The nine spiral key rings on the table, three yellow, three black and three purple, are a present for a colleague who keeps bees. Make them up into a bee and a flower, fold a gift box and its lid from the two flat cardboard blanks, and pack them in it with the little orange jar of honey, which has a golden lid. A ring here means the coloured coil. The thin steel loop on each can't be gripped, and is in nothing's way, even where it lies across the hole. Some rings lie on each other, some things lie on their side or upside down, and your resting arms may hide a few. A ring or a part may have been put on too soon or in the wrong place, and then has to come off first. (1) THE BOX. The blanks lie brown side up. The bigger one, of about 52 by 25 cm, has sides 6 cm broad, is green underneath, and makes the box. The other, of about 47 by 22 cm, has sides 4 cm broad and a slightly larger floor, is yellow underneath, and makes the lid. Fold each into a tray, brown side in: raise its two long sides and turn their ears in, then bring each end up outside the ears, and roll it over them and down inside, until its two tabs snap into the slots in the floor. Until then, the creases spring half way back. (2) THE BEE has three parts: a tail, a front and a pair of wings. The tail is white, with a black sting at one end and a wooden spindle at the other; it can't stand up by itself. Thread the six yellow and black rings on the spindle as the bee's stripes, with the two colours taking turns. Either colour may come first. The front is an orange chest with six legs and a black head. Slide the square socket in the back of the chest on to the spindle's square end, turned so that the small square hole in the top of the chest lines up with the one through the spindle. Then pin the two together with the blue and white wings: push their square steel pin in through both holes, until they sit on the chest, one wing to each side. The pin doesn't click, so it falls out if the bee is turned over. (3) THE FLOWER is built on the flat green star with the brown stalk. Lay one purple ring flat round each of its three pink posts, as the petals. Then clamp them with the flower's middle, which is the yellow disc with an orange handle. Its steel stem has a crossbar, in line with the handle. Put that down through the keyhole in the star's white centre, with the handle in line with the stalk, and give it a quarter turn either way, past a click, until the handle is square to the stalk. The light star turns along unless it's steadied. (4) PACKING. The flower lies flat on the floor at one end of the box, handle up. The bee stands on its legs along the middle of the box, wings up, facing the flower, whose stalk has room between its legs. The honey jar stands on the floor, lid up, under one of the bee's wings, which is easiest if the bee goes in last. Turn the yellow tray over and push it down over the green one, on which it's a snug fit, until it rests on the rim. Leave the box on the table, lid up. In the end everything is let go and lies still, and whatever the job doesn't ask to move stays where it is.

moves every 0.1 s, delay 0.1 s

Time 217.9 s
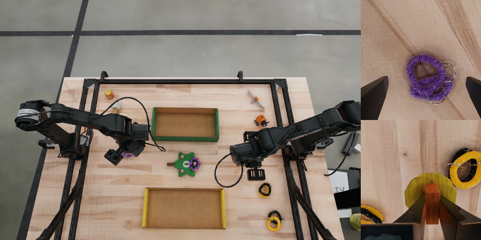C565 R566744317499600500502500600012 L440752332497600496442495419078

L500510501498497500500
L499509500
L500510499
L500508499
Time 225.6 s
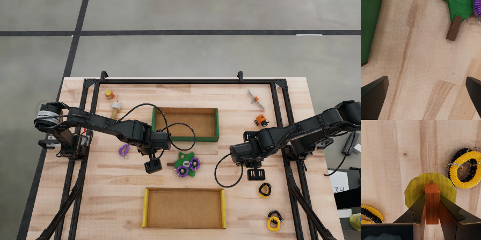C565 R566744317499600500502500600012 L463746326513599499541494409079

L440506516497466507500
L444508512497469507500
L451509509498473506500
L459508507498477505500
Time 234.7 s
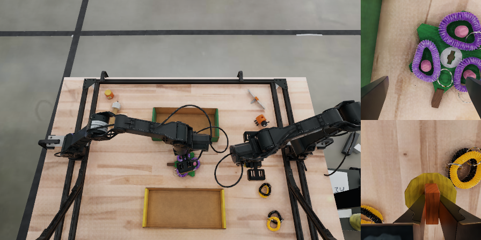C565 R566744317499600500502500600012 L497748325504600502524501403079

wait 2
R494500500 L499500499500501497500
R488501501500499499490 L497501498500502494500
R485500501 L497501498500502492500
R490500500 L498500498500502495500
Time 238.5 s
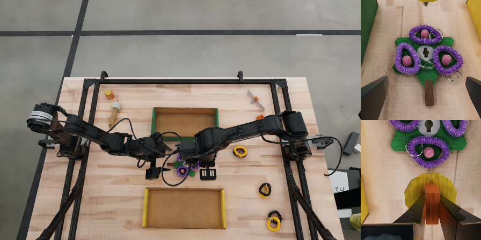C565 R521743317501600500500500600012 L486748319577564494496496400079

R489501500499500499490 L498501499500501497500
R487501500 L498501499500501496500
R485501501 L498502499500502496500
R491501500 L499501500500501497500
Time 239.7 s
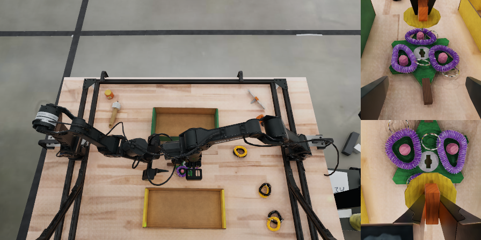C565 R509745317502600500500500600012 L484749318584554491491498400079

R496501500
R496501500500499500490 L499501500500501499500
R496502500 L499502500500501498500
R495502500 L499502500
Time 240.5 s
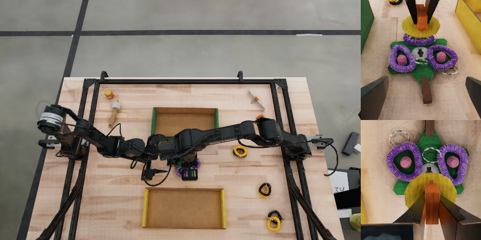C565 R506747317502600500500500600012 L484750318586550490489499401079

R496502500 L499501500500501498500
R495502500 L499502500
R495502500 L499502499500501498500
R495502500 L499502499
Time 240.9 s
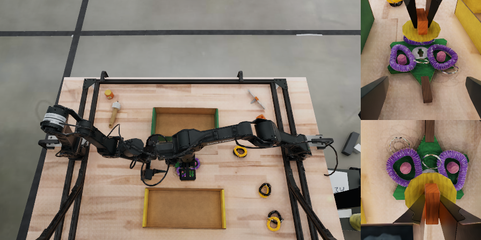C565 R504747317503600500500500600012 L483751318587549489489499401079

R496502500 L499501499500500498500
R498501501
hold
hold
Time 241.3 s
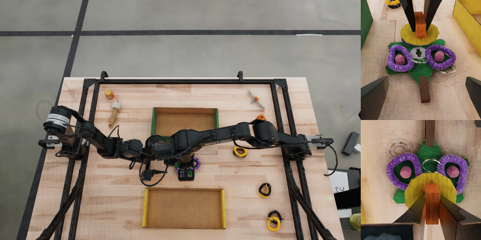C565 R503748317503600500500500600012 L483751317588547489488499401079

hold
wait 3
R500503500 L500503501500500500474
R500505500 L500506500500501500474
R501504500 L500505500500500500483
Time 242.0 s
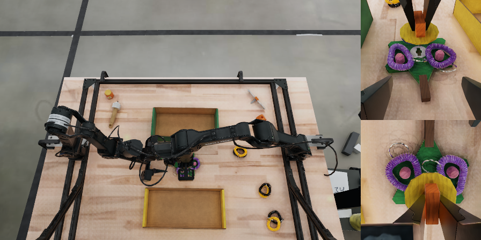C565 R503749318503600500500500600012 L483752318588547489488499401056

R501504500 L500505500500500500470
R501504501 L501505500500500500473
R501503501 L501504500500500500483
R501503500 L501504500500500500470
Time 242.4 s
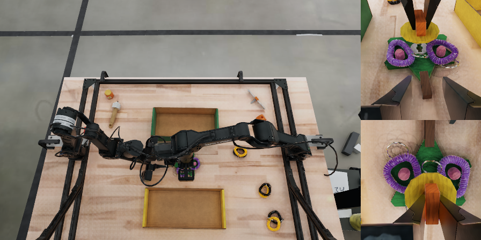C565 R503750318503600500499500600012 L483754318588547489488499401028

R501504500 L501504500500500500472
R501504500 L501504500500500500484
R501503500 L501503500
R500503500 L501503500
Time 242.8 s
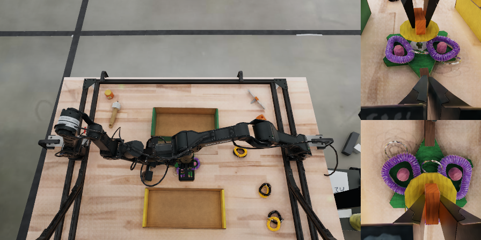C565 R503752318503600500499500600012 L483756317587547489488499401000

R500503500 L501504500
R501504500 L501504500
R501505500 L500504500
R500503500 L501502500
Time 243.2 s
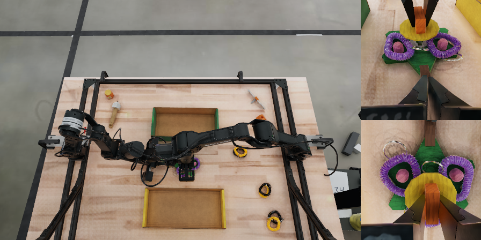C565 R503753318503600500499500600012 L484757317588547489488499401000

R500503500 L500503500
R500505500 L500505500
R500505500 L500506500
R501504500 L500505500
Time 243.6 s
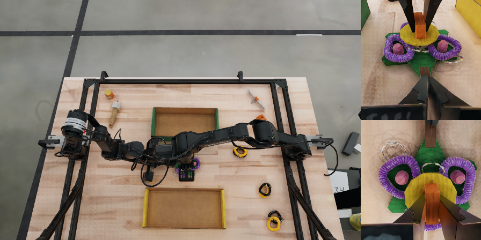C565 R503754318503600500499500600012 L484757317589545489488499401000

R501502500 L499504500
L498504500
L498504500
L498503501
L498504501
L498503500
L498504500
L498504500
L498504501
L498504501
L498504500
L498504500
L498504500
L499503501
L498504501
L498504500
R500500500500492500490 L498503500
R500500500501485500490 L498503500
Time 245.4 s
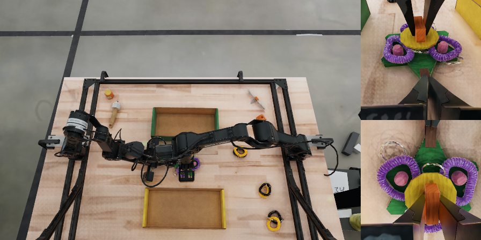C565 R503755318503600500497500600012 L485757317589545489488499401000

R500499501501481500490 L498504501
R500499500501482500490 L499503501
R500499500500481500490 L498504500
R500499501500481500490 L498503500
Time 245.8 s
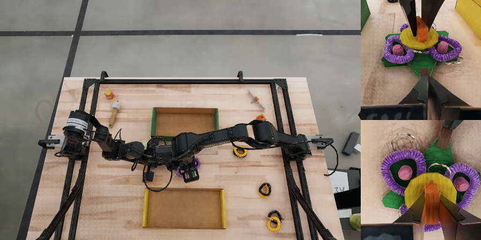C565 R503755318503600501471500596012 L485757317589545489488499401000

R500500500500481500490 L498504500
R500500500501481500490 L498504501
R500500500501481500490 L498503501
R500500501501481500490 L498504500
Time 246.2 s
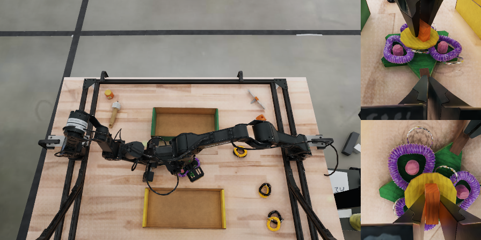C565 R503755318502600502447500585012 L485757317589545489488499401000

R500500500500482500490 L498504500
R500500500500481500490 L498504500
R500499500500481500490 L498504500
R500500501501481500490 L498503500
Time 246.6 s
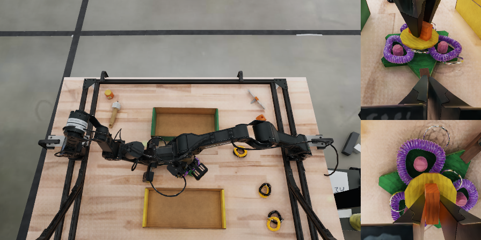C565 R503755318502600502427500568012 L485757317589545489488499401000

R500500500501482500490 L498504501
R500500500501482500490 L498505501
R500500500500481500490 L498504500
R500499501500481500490 L498504500
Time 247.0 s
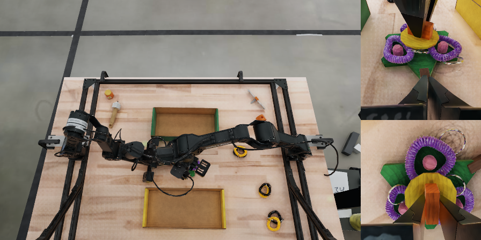C565 R503755318501600503412500547012 L485757317589545489488499401000

R501500501500481500490 L498504500
R500500500501481500490 L498504501
R500499500501481500490 L498503501
R500499500501482500490 L498503500
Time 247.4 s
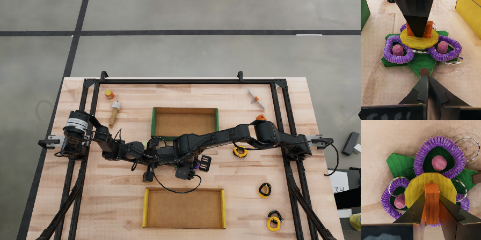C565 R503755318501600503402500522012 L485757317589545489488499401000

R500500500500482500490 L498504500
R500500501500481500490 L498504500
R500499500500488500490 L498504501
R500500499500496500490 L498504501
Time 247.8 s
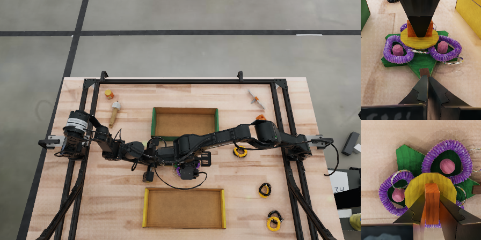C565 R503755318500600503400500498012 L485757317589545489488499401000

L498503500
L498504500
L498504500
L498504500
L498504500
L498503501
L498504501
L498505500
L498504500
L498504500
L498503501
L498504501
L498504500
L494500501500500501530
L489496501500500501530
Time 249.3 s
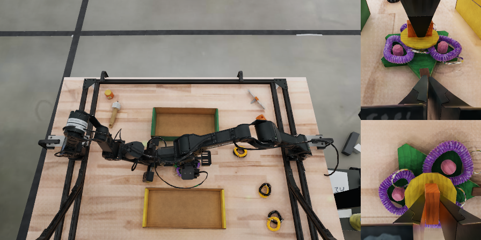C565 R503755318500600503400500499012 L484757318589545489488499401006

L486494501500501502523
L488490501500501501506
L492491501
L494491501500500500518
